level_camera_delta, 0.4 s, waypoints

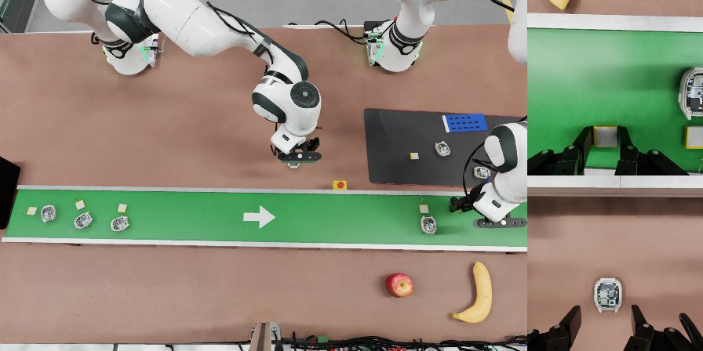R 90 979 425, 0 100 0, -100 0 -1, 58. L 590 961 230, 0 100 1, -100 0 -1, 34. Camera 1055, -1 94 33, 100 2 0

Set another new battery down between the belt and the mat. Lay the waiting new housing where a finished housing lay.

R500500500500500500501 L500500502500500500506
